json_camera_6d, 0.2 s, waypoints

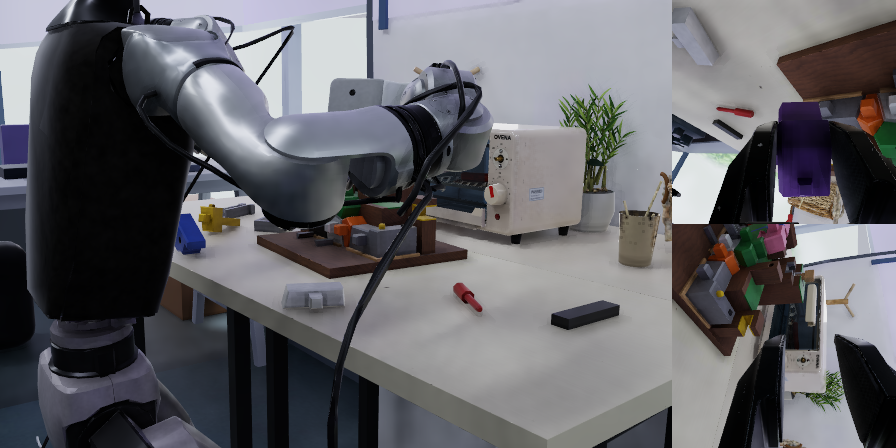R 70 -106 764, -16 1 99, 10 -99 2, 27. L -86 -75 920, 49 87 -10, 6 8 99, 28. Camera 236, 0 -98 -19
{"right": {"position": [0.070, -0.106, 0.764], "rotation": [-0.982, -0.106, -0.154, 0.104, -0.994, 0.023], "gripper": 0.027}, "left": {"position": [-0.086, -0.075, 0.920], "rotation": [-0.873, 0.488, 0.010, 0.058, 0.082, 0.995], "gripper": 0.028}}

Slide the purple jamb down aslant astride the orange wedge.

{"right": {"position": [0.040, -0.108, 0.789], "rotation": [-0.963, 0.028, -0.270, -0.053, -0.995, 0.088], "gripper": 0.028}, "left": {"position": [-0.082, -0.081, 0.920], "rotation": [-0.860, 0.510, 0.027, 0.073, 0.070, 0.995], "gripper": 0.015}}
